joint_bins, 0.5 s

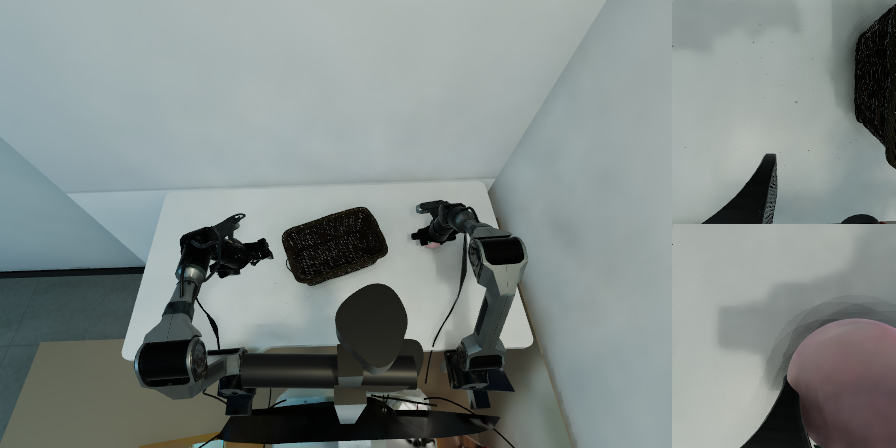R joints 3 114 -67 0 37 -6, 392 -283 22, 17 1 -99, 15 -99 2, 61. L joints 2 71 -53 -17 64 -8, 253 261 182, 23 -28 -93, 26 -91 33, 99. Camera -162 22 1044, 52 1 -85, -2 -100 -2

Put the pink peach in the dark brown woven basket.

138 100 104 125 181 140 51 127 128 128 128 128 127 254
